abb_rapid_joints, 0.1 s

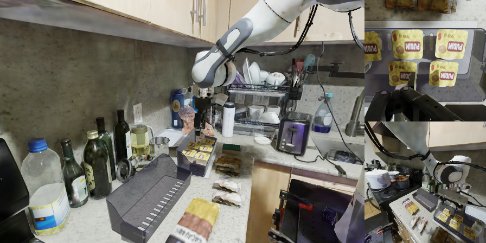R joints -8 17 -7 -118 4 136 -33, 575 -151 172, 3 1 -100, -25 97 0, 88. Camera 200 578 487, 52 -80 -31, -84 -55 1
MoveAbsJ [-8.1,16.7,-7.2,-118.3,4.1,136.5,-33.2], vmax, fine, tool0;
g_MoveTo 87.5;

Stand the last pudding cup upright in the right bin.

MoveAbsJ [-7.9,16.4,-7.6,-117.7,2.4,134.5,-32.7], vmax, fine, tool0;
